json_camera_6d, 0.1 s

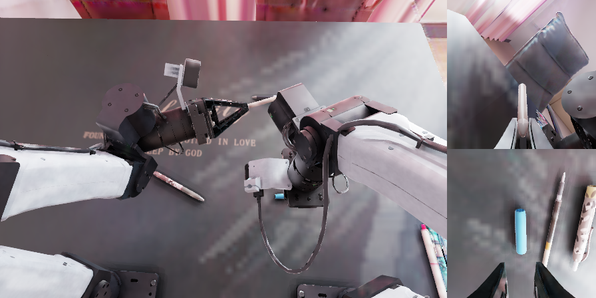R 141 81 505, 4 43 90, -1 -90 43, 22. L 28 -72 448, 95 -29 11, 18 25 -95, 9. Camera 557, -3 -42 -91
{"right": {"position": [0.141, 0.081, 0.505], "rotation": [-0.999, 0.032, 0.033, -0.015, -0.904, 0.426], "gripper": 0.022}, "left": {"position": [0.028, -0.072, 0.448], "rotation": [-0.246, -0.924, -0.293, 0.183, 0.253, -0.950], "gripper": 0.009}}

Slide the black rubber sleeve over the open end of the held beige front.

{"right": {"position": [0.142, 0.086, 0.515], "rotation": [-0.999, 0.037, 0.032, -0.020, -0.905, 0.424], "gripper": 0.024}, "left": {"position": [0.028, -0.072, 0.448], "rotation": [-0.246, -0.924, -0.293, 0.183, 0.253, -0.950], "gripper": 0.000}}
